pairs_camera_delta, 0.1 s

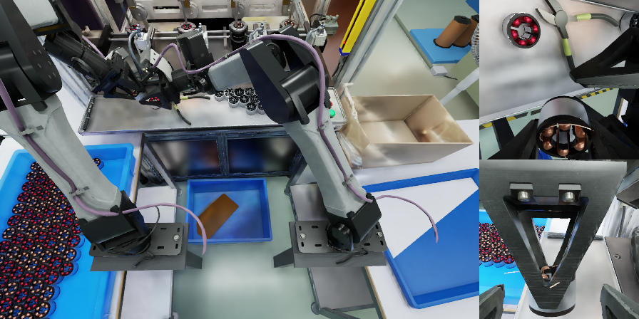R -263 -190 601, -96 24 12, -16 -87 46, 68. L -285 -186 596, 55 32 77, 82 -38 -42, 34. Camera 688, 1 -48 -88

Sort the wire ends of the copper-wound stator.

R: position x=-2 y=+3 z=+4 rotation rx=-0.9 ry=+0.5 rz=+0.0 grip=-1 | L: position x=+6 y=+0 z=-4 rotation rx=+0.0 ry=+1.9 rz=-1.0 grip=-11
